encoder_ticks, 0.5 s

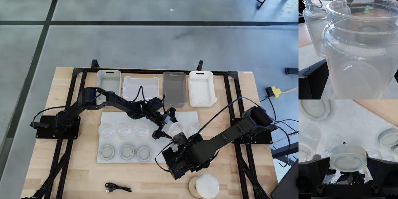R joints 32 110 94 -75 31 91, -105 -105 144, 45 24 -86, -49 87 -1, 72. L joints 10 131 71 36 36 15, -16 -108 53, -47 -82 -34, -87 50 -1, 75. Camera -301 17 1019, 43 1 -90, 3 -100 0
2407,3303,3115,1199,2395,3084,72,2157,3539,2857,2463,2455,2220,75

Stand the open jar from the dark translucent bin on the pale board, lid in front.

2407,3335,3003,1341,2394,3090,58,2158,3551,2857,2480,2457,2221,80
